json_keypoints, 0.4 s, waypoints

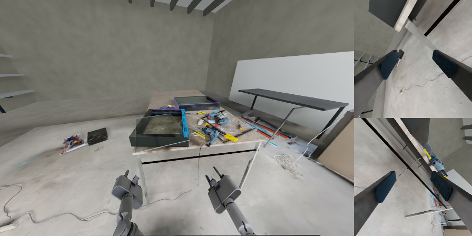R 465 -227 -24, 97 12 -23, 25 -63 74, 68. L 451 285 -29, 86 33 -39, -10 -65 -75, 68. Base. Camera 49 -1 582, 90 0 -45, 0 -100 0
{"right": {"points": [349.1, -240.6, 3.3, 454.1, -198.9, -56.6, 476.2, -254.5, 8.6]}, "left": {"points": [348.3, 245.4, 18.7, 447.1, 255.9, -61.6, 455.6, 313.3, 4.6]}, "base": [0.0, 0.0, 0.000]}

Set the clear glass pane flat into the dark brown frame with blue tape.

{"right": {"points": [367.8, -202.0, 45.4, 476.0, -159.8, -4.2, 492.3, -193.9, 65.2]}, "left": {"points": [345.0, 212.7, 57.8, 449.0, 238.6, -9.1, 455.1, 274.6, 61.6]}}
